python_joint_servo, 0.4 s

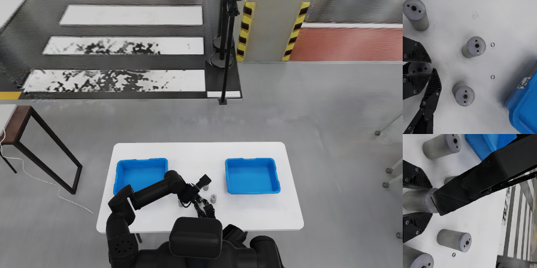R joints 10 -24 41 -104 -17 14 -19, 390 -17 39, 80 36 -47, 41 -91 0, 35. L joints -54 25 -72 -95 92 68 42, 399 -15 84, 23 -25 -94, -75 -66 -1, 19. Camera -91 -1 1458, 56 -2 -83, -1 -100 1
right.servo_j([0.180, -0.425, 0.709, -1.813, -0.302, 0.241, -0.324])
right.gripper.move(0.035)
left.servo_j([-0.936, 0.431, -1.251, -1.663, 1.614, 1.184, 0.731])
left.gripper.move(0.019)

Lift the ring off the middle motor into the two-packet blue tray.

right.gripper.move(0.027)
left.servo_j([-0.934, 0.431, -1.253, -1.661, 1.605, 1.180, 0.724])
left.gripper.move(0.020)
